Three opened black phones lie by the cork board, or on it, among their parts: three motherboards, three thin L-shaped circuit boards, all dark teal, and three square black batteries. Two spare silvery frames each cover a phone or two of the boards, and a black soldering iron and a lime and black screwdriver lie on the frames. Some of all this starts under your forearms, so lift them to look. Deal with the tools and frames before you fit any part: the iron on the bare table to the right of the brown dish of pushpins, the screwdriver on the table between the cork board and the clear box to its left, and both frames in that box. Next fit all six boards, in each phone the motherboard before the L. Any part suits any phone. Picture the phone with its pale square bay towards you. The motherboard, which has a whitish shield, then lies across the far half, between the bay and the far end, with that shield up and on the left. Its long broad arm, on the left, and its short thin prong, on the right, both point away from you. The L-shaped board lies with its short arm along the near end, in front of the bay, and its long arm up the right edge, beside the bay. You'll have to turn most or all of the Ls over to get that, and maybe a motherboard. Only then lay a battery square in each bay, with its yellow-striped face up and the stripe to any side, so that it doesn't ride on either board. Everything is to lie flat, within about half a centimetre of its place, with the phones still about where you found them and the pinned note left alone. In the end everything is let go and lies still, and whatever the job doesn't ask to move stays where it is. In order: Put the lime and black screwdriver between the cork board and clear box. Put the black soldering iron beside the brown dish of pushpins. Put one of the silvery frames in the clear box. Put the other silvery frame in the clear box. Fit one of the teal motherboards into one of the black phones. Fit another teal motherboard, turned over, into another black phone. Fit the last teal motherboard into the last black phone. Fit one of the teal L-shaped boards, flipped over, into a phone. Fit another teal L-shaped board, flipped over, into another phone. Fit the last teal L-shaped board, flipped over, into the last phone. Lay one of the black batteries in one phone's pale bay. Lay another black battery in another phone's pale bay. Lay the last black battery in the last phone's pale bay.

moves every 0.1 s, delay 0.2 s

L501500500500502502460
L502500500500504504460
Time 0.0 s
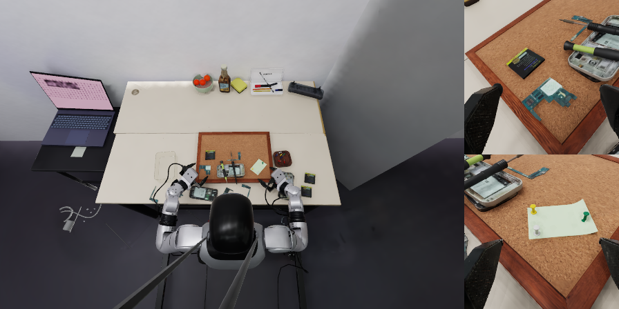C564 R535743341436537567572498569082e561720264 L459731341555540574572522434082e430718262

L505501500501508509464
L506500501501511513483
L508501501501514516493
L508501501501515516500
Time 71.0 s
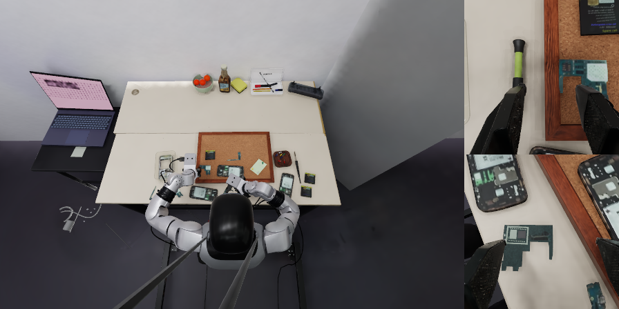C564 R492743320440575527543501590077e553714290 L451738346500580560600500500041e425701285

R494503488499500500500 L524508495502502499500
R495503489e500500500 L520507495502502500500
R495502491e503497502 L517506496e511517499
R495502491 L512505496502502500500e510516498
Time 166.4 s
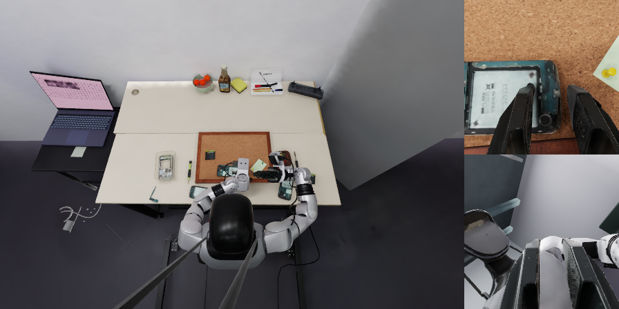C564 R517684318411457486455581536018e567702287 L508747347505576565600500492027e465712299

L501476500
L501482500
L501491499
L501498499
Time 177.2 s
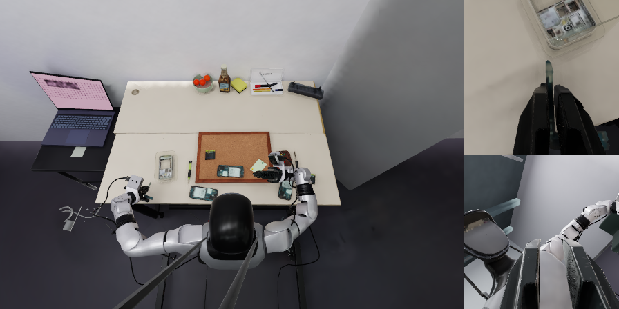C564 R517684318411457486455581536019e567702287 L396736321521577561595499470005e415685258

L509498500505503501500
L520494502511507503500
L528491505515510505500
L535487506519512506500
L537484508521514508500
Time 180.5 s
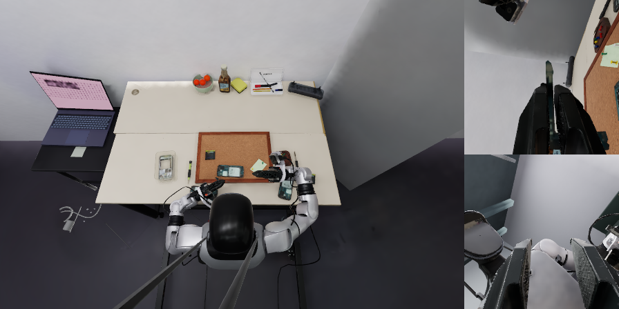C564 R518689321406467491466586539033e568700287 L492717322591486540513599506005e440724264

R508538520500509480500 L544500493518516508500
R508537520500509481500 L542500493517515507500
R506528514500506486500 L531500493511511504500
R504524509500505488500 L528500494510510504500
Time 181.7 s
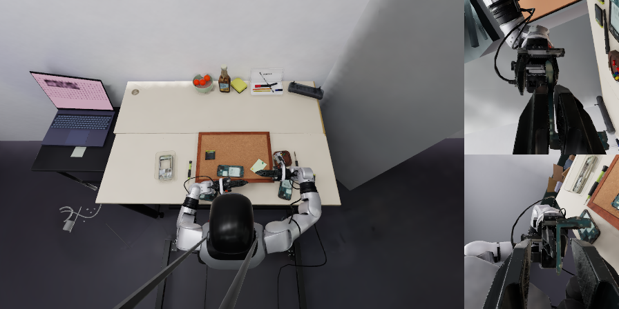C564 R520712328400504507506591540033e569698287 L513718321599493509503592538005e446723280

R496501497 L510495495503504499500e496496505
R495502496 L509494494501503497500
R494502495 L509492494501503496500
R496500497 L507493494501503497500
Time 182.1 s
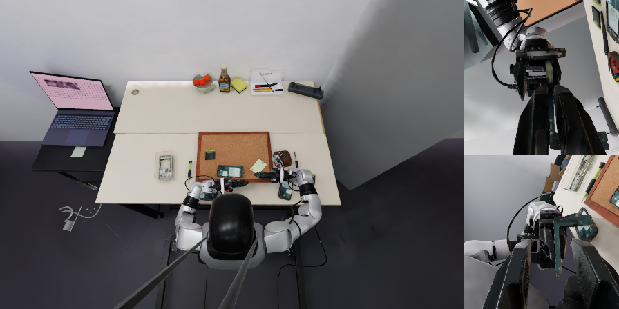C564 R519713327400505507507591540033e569699286 L514718321599494508502592540005e446722281

R497499499 L507493494501503497500
L506494495501503498500
L504495497
L502497498
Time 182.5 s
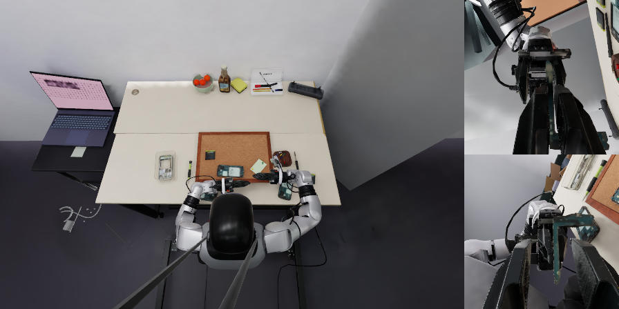C564 R518713327400504507507591540033e570700285 L516717320599493507504591540005e446722282

hold
hold
hold
hold
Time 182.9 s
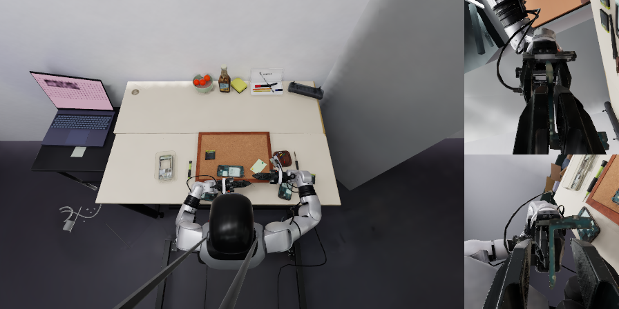C564 R518713327400504507506591541033e570700285 L516717319600492506505591541005e446722282

R498501498500501499494
R495502497501501499494
R491503494502501500493
R490503494502502501500
R490502494
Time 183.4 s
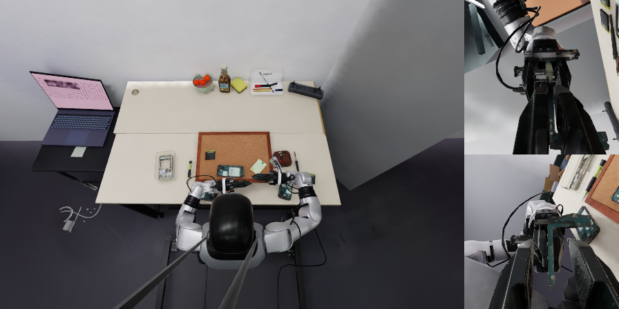C564 R516714326400505508508591541027e570702283 L516717319600492506505591541005e446722282

R493500497
R494500497
R495502496501501500500
R494502495
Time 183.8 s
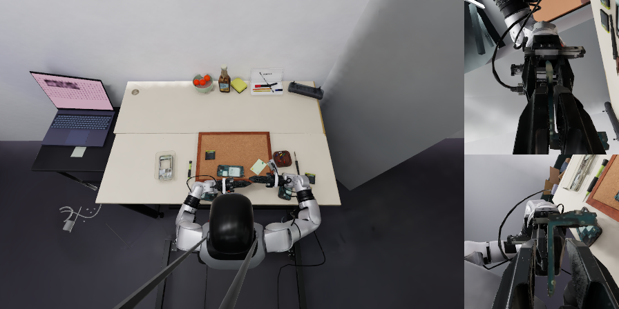C564 R514715324401504510508591542025e570704281 L516717319600492506505591541005e446722282

R495501497
R496500498
R497501498
R498501498
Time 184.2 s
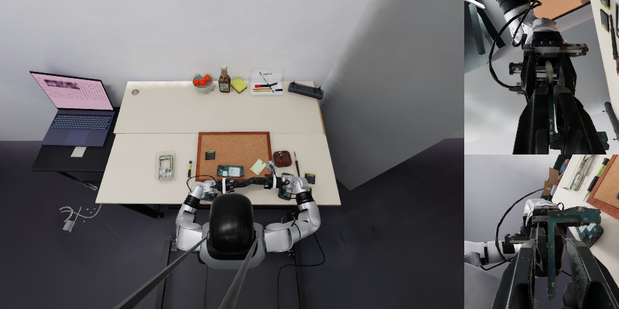C564 R512716323401504511508590542025e570705280 L516717319600492506505591541005e446722282

R499500498
R499500499500500500494
R499500499500500500494
R500501500500499500488
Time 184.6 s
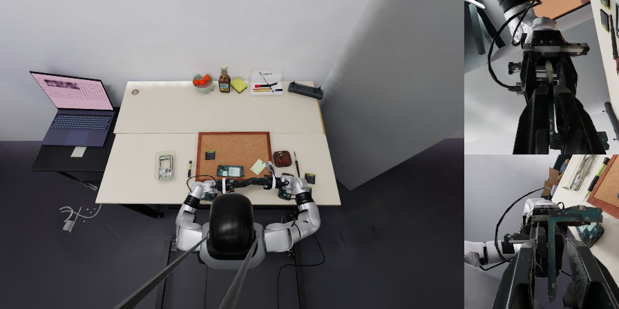C564 R511716322401504511508590542022e570705279 L516717319600492505505591541005e446722282

R500501499500499500489
R500501499500499500490
R499501499500499500493
R499501498500499500495
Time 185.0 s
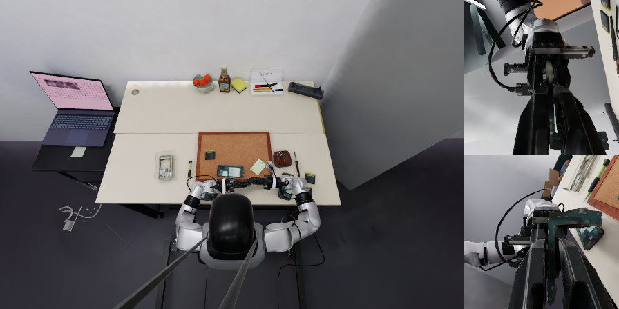C564 R512716323401503511508590543009e570705280 L516717319600492505506591541005e446722282

R499501499500499499495
R499501499500500500495
R499501499499500500495
R499501499499500500504
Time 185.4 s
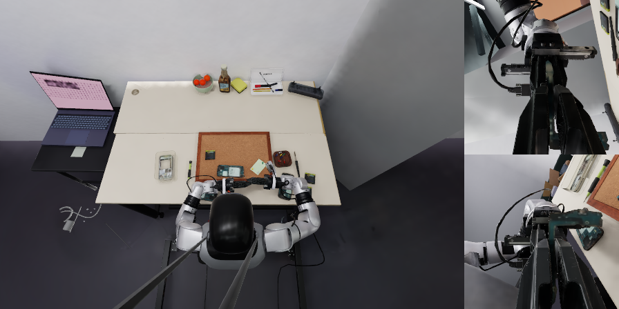C564 R512716323401503511508590543005e570705279 L516717319600492505505591541005e446722282

R500501499
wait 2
R500500499500500500506 L500499501500499500514
L500499501500499500514
L500499501500499500509
R499498498
R500498499
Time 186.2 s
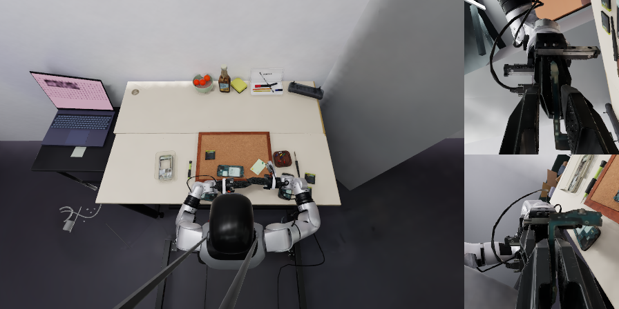C564 R512716323401504512509590543005e570705279 L516717319600492505505591541018e446722282

hold
L497501499
R501499501 L495503497
R505498504 L491505492
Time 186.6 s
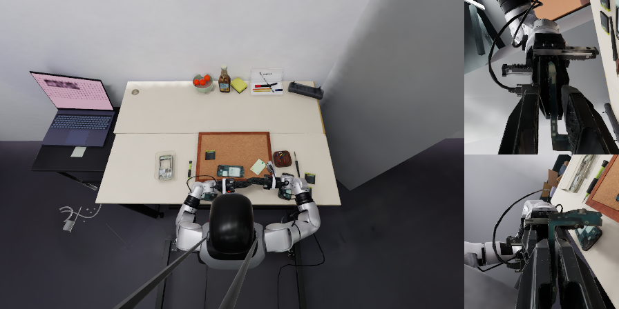C564 R512716323401503511508590543005e570705280 L516717319600492505505591540018e446722281

R508497509 L487507488
R512501511501504496500 L485505491498501500540
R514505513503506494500 L487502495495501499540e487496495
R521509513504510489500 L479495504490498496539
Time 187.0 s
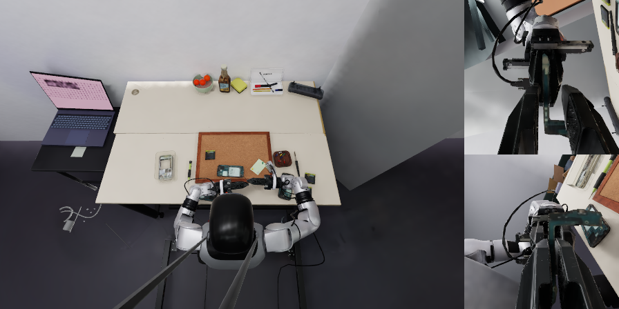C564 R513715322400502508506591541005e570704280 L512717318599490509505591541032e443722278

R527513516504514486500 L472492509485495493520
R532514517505516483500 L466489513482493491508
R531512518506516484500 L464488514482493491500
R524507516506512488500 L473491509487495493500
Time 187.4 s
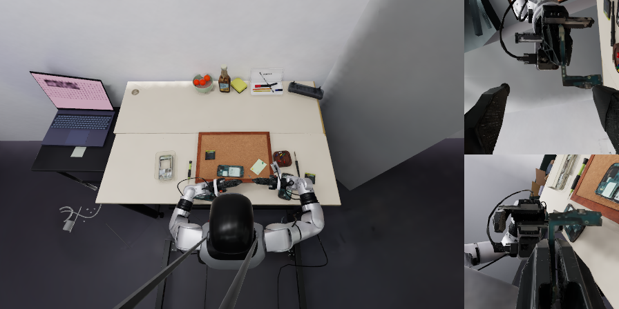C564 R520720324403516519522589539005e572702277 L504714322597486518508595530070e439721277

R524507516506512488500 L474491509487495493500
R527509517506514486500 L471490510485494493500
R525508515505513487500 L474492508487496494500
R523505516506513487500 L473490509487495493500
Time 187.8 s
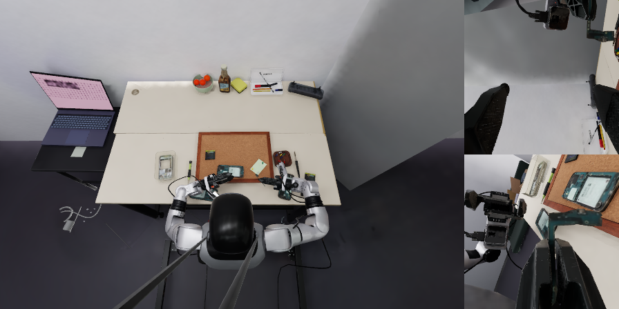C564 R528724326410530530540584537005e575700273 L494710328593482531514598515070e436719275

R524506516506514486500 L470490511486494492500
R521505515505512488500 L474490509488495493500
R519504515505513486500e501503492 L474491511487494492500
R521505516505515484500e500505491 L472491513485493491500
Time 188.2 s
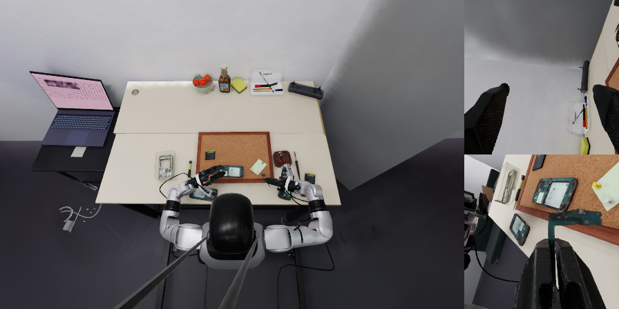C564 R533728328418541541555577533005e576698269 L484706334589480542521598502070e432716274

R523507515506517482500 L474496514483490490500
R524506515506517481500 L480501513483489490500
R523506516506517481500 L489507510483489490500
R523505516506517481500 L494510508484489491500
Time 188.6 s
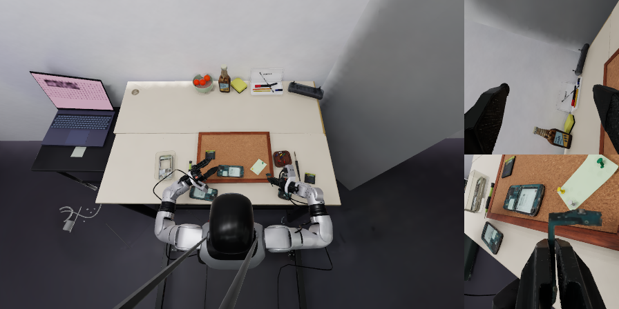C564 R539732330435555552573564525005e576700266 L476705340580481557532594487070e429715272

R524506515506518481500 L497512508484489491500
R524506515506518481500e494514495 L498512508485489492500
R524506515506518481500e493516497 L498512509485489492500
R527508514505518480500 L498513508484488492500
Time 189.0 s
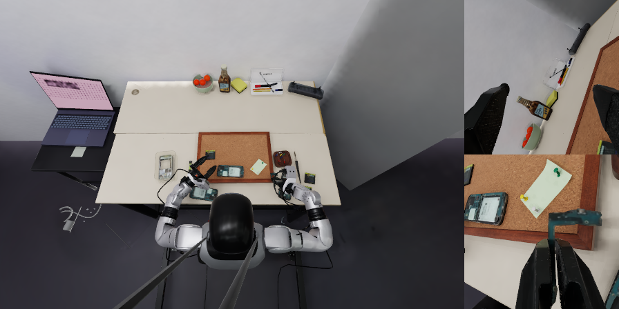C564 R544736333456564563588547513005e575702263 L473709344568486572545585474070e430717267

R529507513505518479500 L499514508484488492500
R527508512505518480500 L499514508484488492500
R526508511504518480500 L499514508484488492500
R527507512504518480500 L498514508484488492500
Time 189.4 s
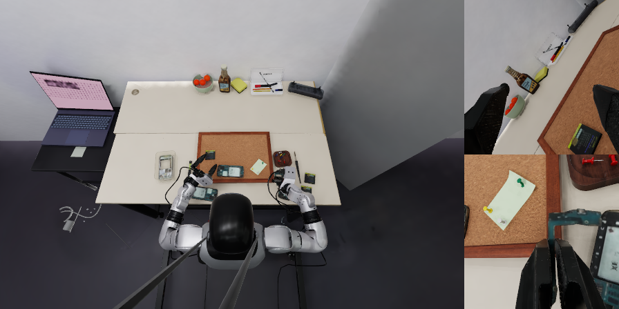C564 R550740335482569570596527498005e573707263 L472714348554496584558574466070e434720265

R525508511504517481500 L498514508485488493500
R524509509504516482500 L499513508485489493500
R520507507504512486500 L499513508485489493500
R517504506504509490500 L499513509485488493500
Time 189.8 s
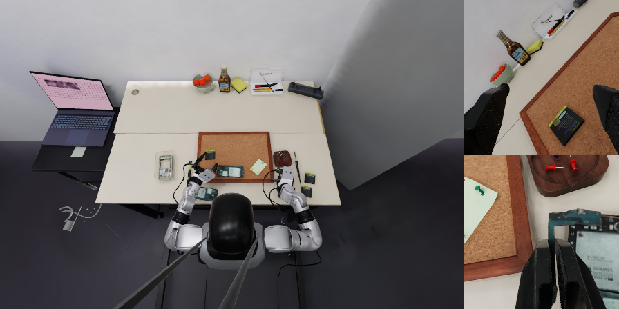C564 R555744337507570572598508483005e570711264 L471720352540510591571559462070e438723266

R514500505503507493500 L498513509485488493500
R511498504503505496500 L498514509485487493500
R509496504503504497500 L497513509485487493500
R509496504503504498500 L496513509485487494500
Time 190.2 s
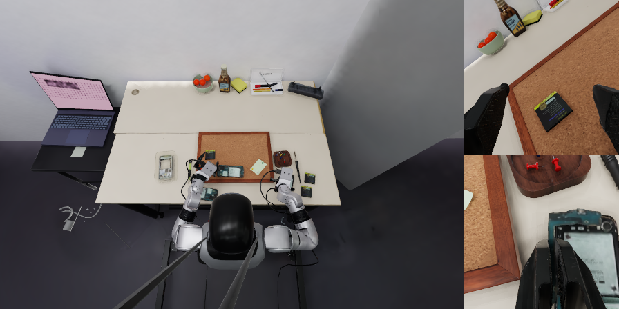C564 R557746338515568572598501478005e568713265 L470725355528526592583543463070e445725272

R509496503502504497500 L495513509485487494500
R508496503502503498500 L493515510484486494500
R507497503502502498500 L492517510484486494500
R505497503 L492516510484486494500
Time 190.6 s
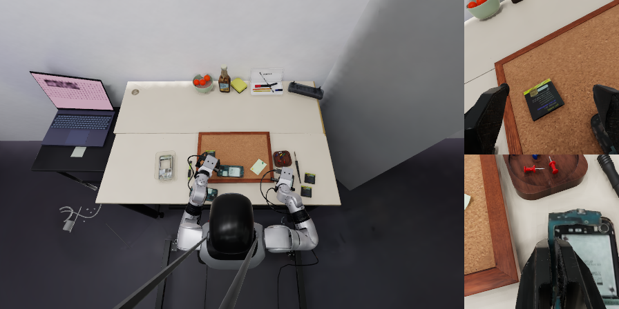C564 R558746338517567572597501476005e568713265 L470729359518542589591527469070e452724280

R503498502 L492516510484486494500
L492515511484486495500
L492515510485487495500
L492513509487488496500
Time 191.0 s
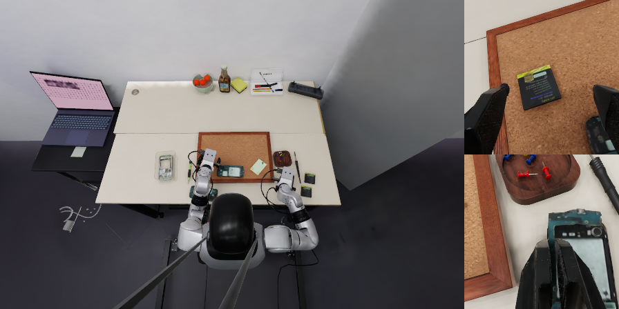C564 R559745338519566573597500475005e568713265 L469734362509559580597512480070e459721288

L492510508490490498500
L493507508493492499500
L493505508494493500500
L493503508494493500500
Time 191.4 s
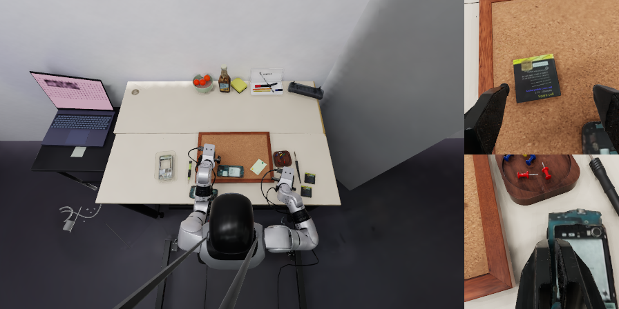C564 R559745339519566573597500475005e568713265 L469739364506571570600501490070e465717295

L493501508495494501500
L493501508496494502500
L493501508497495503500
L494498507500496503500
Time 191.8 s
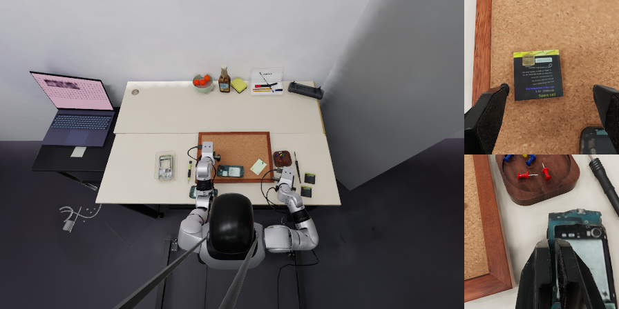C564 R559745339519566573597500475005e568713265 L468742365505578563600496498070e467713298

L494496507502498504500
L495493507504499505500
L495492507504500506500
L494491508504500506500
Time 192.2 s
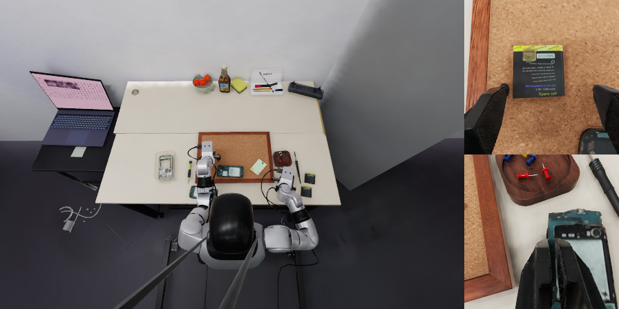C564 R559745339519566573597500475005e568713265 L468743365504580560600494501070e468712299

L495491508504500506500
L496493506504500504500
L496495504502500503500
L498497502
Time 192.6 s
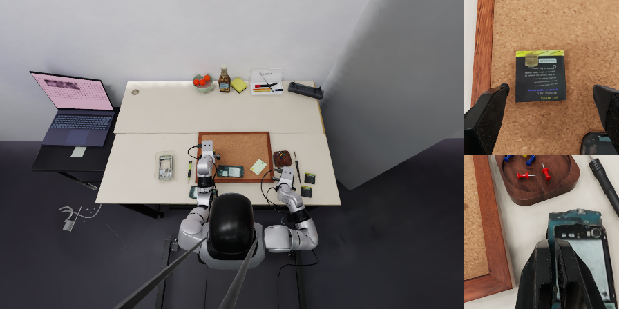C564 R559745339519566573597500475005e568713265 L467742366501578562600498501070e468711299

hold
hold
hold
R500503500500501500500
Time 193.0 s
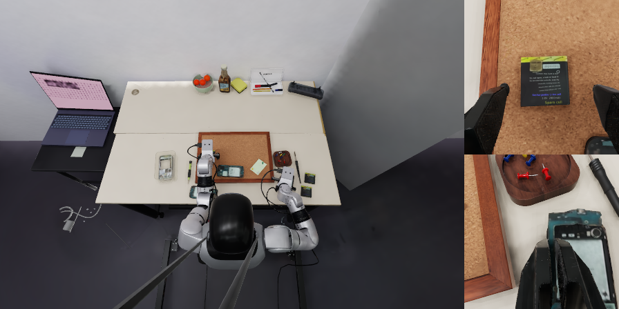C564 R559745339519566573597500475005e568713265 L467741367500578563600499501070e468711300

R501506499500502500500
R500509499
R499511498499501500500
R499512498
R499512497
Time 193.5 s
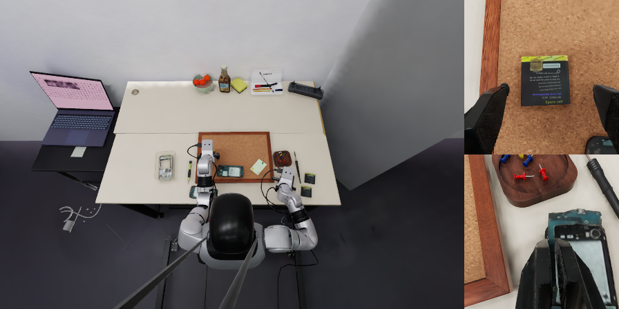C564 R560746339521565573596499473005e568713265 L467741367500578563600499501070e468711300

R498511497
R498509497
R498507498
R498505498
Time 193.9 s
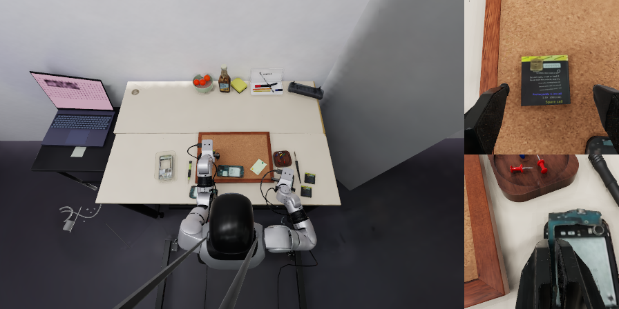C564 R560749339521565573596499473005e567714265 L467741367500578563600499501070e468711300

R498505497
R497504498
R498503498
R498503498
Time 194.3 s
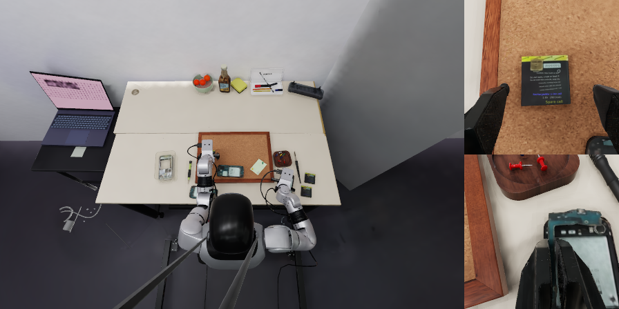C564 R560750339521566572596499473005e567714265 L467741367500578563600499501070e468711300

R499501499
hold
hold
hold
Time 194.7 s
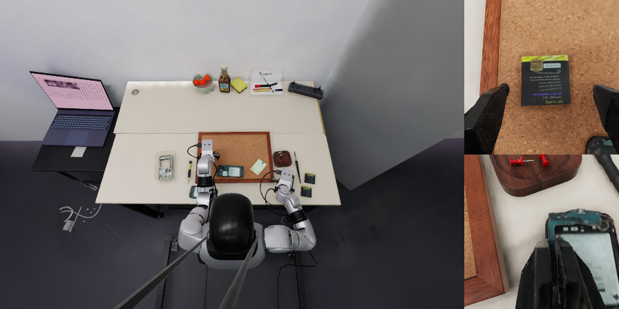C564 R560750339521566572596499473005e567715264 L466741367500578563600499501070e468711300

R499500499500501500514
R499500499500501500514
R499500500500500500509
hold
hold
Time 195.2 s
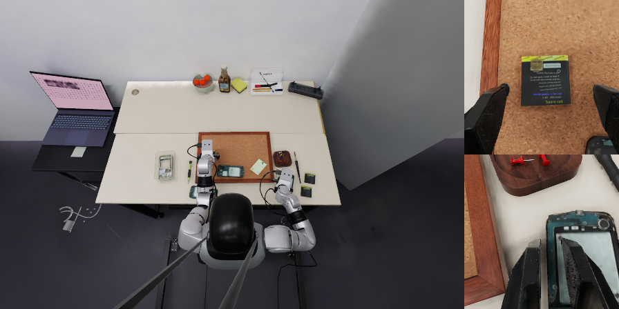C564 R559750338521566572596499473018e567715264 L466741367500578563600499501070e468711300

hold
R501495500
R501491500
R500482500
R500476501
R500480502
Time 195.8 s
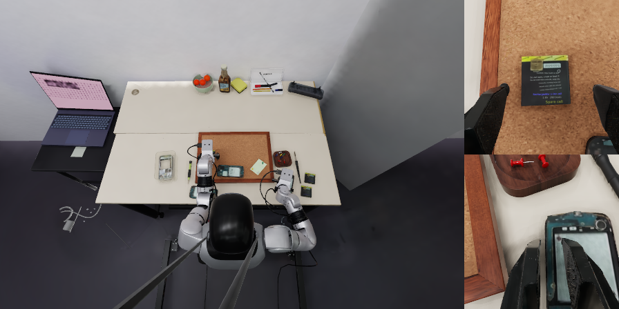C564 R560748338521566572596498473018e567714265 L466741367500578563600499501070e468711300

R500490501
R500496501
R501497501
R501498501
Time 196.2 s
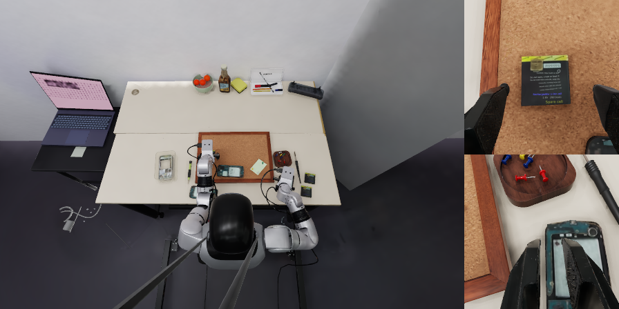C564 R559744338521566572596499473018e568713265 L466741367500578563600499501070e468711300

R501497501
R500498501
hold
hold
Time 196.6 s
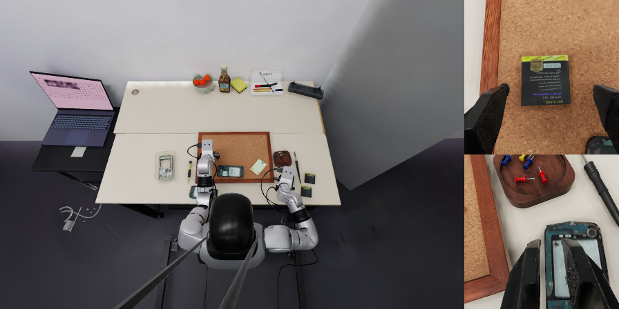C564 R560743338521566572596499473018e568713266 L466741367500578563600499501070e468711300

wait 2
L500503502
L499507504
L498513507501499500500
L496516509
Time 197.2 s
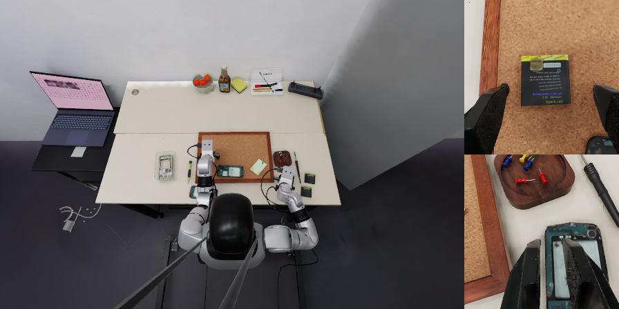C564 R560743339521566572596499473018e568713266 L467742367500578562600499501070e467711300

L497516507
L498515503
L500510502
L499508500
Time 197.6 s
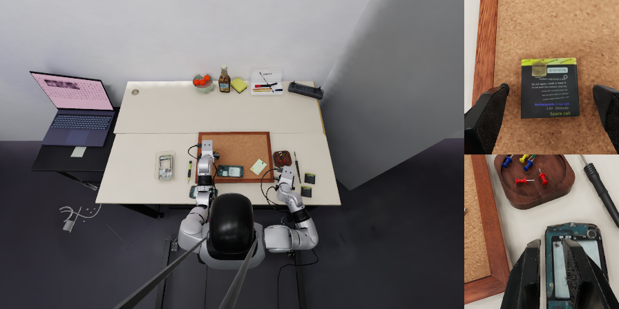C564 R560743339521566572596499473018e568713266 L466747369500578563600500501070e467711300

L499505499500498499460
L500504499499499499460
L500503498499499499460
L501503498499500500460
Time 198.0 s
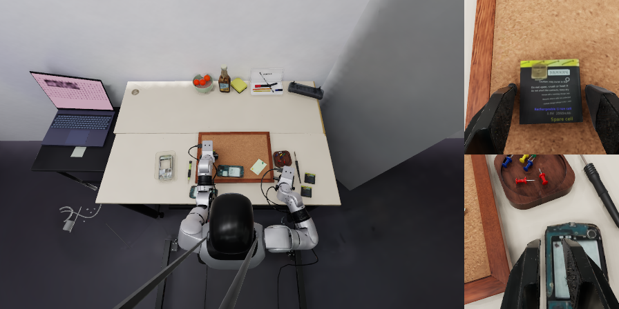C564 R560743339521566572596499473018e568713266 L465748370499577563600499502051e467711300

L501503498499500500460
L500503498499500500460
L501498498
L500492498
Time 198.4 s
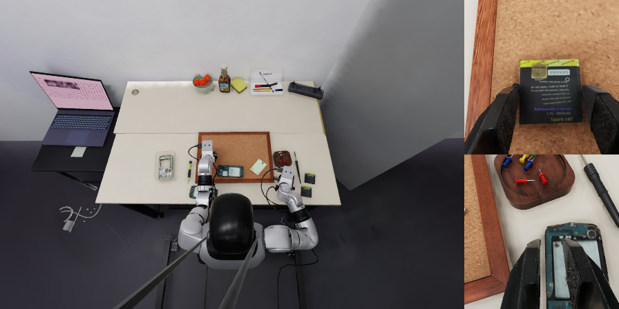C564 R560743339521566572596499473018e568713266 L465748370499577563600500502051e467711300

L500482499
L501473501
L500477504
L498486503
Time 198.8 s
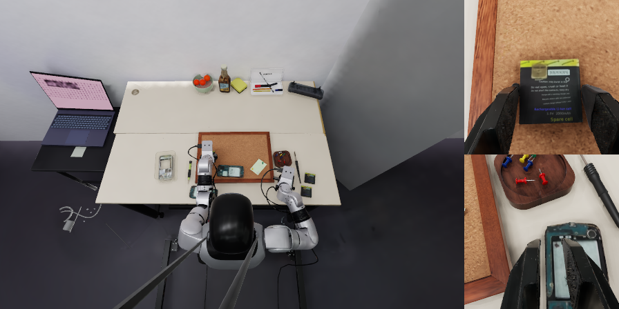C564 R560743339521566572596499473018e568713266 L466745369499579561600499502051e467711300

L497493503
L498493504
L498494504
L498494504
